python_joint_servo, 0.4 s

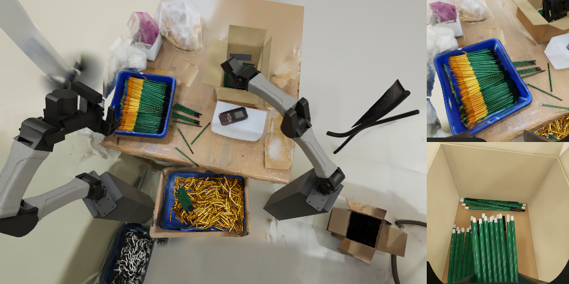R joints -10 154 146 -49 37 36, 508 -145 60, 72 -17 -67, -15 -98 9, 54. L joints 25 55 70 -56 4 3, 212 354 265, 63 -40 -66, -54 -84 0, 74. Camera -164 3 1000, 36 -1 -93, -2 -100 1
right.servo_j([-0.175, 2.681, 2.543, -0.857, 0.647, 0.631])
right.gripper.move(0.054)
left.servo_j([0.434, 0.966, 1.217, -0.980, 0.067, 0.060])
left.gripper.move(0.074)

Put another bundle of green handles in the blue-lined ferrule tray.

right.servo_j([-0.143, 2.451, 2.436, -0.637, 0.581, 0.308])
right.gripper.move(0.012)
